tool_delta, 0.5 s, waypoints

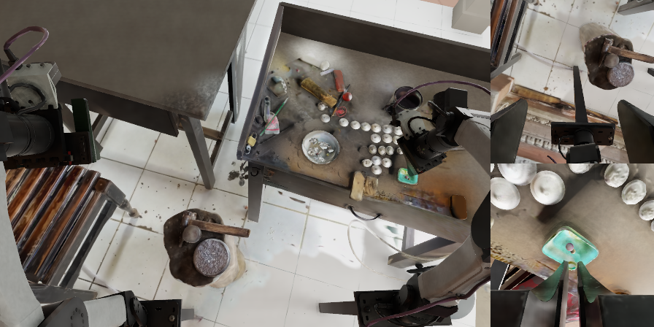R 447 793 333, -4 99 16, 89 -3 45, 8. L -308 515 245, -2 87 49, 100 -1 7, 87. Camera 839, 0 91 40, 100 0 0

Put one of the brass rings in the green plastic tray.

R492507519504495503498 L500500500
